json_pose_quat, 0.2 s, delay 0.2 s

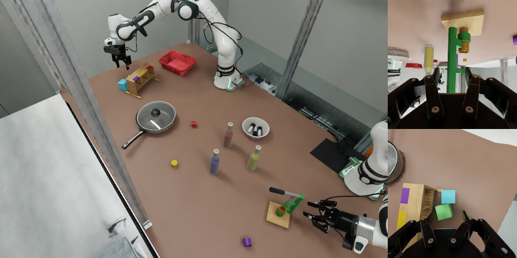R 581 -969 144, 15 15 -98, 49 -87 -6, 80. L 410 443 145, 23 -86 -46, 96 27 -3, 51. Camera 1019 443 1100, -39 -52 -76, -80 61 0
{"right": {"position": [0.581, -0.969, 0.144], "rotation": [0.053, -0.963, -0.248, -0.089], "gripper": 0.080}, "left": {"position": [0.410, 0.443, 0.145], "rotation": [0.406, 0.511, 0.685, -0.323], "gripper": 0.051}}

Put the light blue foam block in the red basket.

{"right": {"position": [0.607, -0.951, 0.090], "rotation": [0.124, -0.953, -0.247, -0.122]}, "left": {"rotation": [0.405, 0.512, 0.685, -0.323], "gripper": 0.050}}
